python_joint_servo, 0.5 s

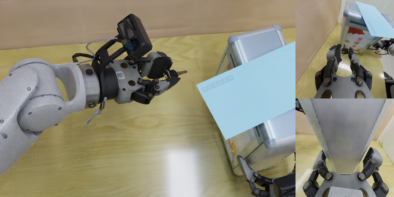R joints -116 -71 89 -107 -77 -6 -19, 383 -241 141, 97 23 0, 23 -97 0, 119. L joints 34 -62 -31 -79 25 -29 -25, 499 -49 237, 25 -90 -35, -92 -34 21, 20. Camera 190 2 1023, 32 -1 -95, -3 -100 0
right.servo_j([-2.026, -1.234, 1.556, -1.863, -1.341, -0.108, -0.334])
right.gripper.move(0.119)
left.servo_j([0.592, -1.083, -0.535, -1.384, 0.433, -0.506, -0.428])
left.gripper.move(0.020)

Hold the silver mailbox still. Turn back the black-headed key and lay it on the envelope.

right.servo_j([-2.093, -1.225, 1.574, -1.889, -1.337, -0.116, -0.374])
right.gripper.move(0.121)
left.servo_j([0.373, -1.118, -0.537, -1.568, 0.277, -0.176, -0.868])
left.gripper.move(0.000)
